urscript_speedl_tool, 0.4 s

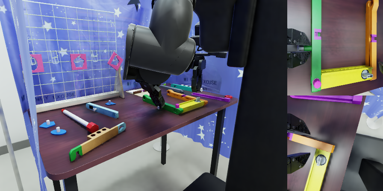R 274 205 830, 0 100 -1, -60 -1 -80, 43. L 79 255 738, 40 87 30, 60 0 -80, 15. Camera 281, 0 27 96, 100 1 0

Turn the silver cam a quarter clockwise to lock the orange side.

speedl(in_tool([0.047, 0.063, -0.011, 0.00, -0.01, -1.97]), a=5) # right
rq_move(152) # right
speedl(in_tool([0.000, 0.000, 0.000, 0.00, 0.00, 0.00]), a=5) # left
rq_move(255) # left
